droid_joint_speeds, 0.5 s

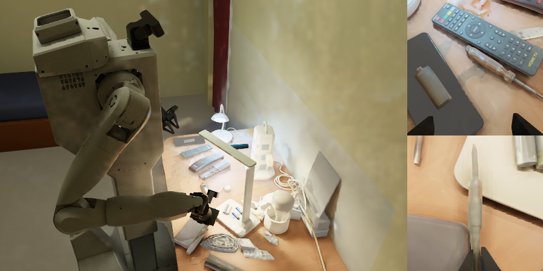R joints 41 -4 -19 127 41 -30 71, 251 -290 40, 35 32 -88, 67 -74 -1, 6. L joints -6 95 -53 -127 54 -2 -6, 304 308 110, 50 -49 -72, -71 -71 -1, 57. Camera -140 -1201 1141, 31 77 -56, 93 -37 0

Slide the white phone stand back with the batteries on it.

[0.00, -0.01, 0.00, 0.06, 0.01, -0.06, 0.04, 1.00, 0.00, 0.00, 0.00, 0.00, 0.00, 0.00, 0.00, 0.36]
